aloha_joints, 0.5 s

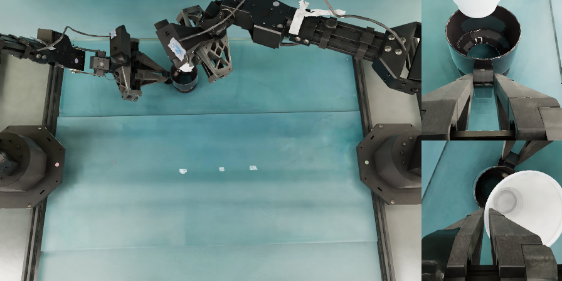R joints -25 26 -17 9 61 -58, 212 47 165, 2 37 -93, 87 45 20, 3. L joints 54 16 48 66 -46 -27, 235 127 55, 8 -86 -51, -100 -9 0, 16. Camera -146 17 821, 26 -2 -97, -1 -100 2
[0.947, 0.285, 0.846, 1.145, -0.797, -0.464, 0.23, -0.440, 0.452, -0.299, 0.162, 1.065, -1.012, 0.05]

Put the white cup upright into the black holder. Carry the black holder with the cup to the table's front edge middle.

[0.947, 0.285, 0.846, 1.145, -0.797, -0.464, 0.00, -0.459, 0.463, -0.317, 0.167, 1.074, -1.037, 0.01]
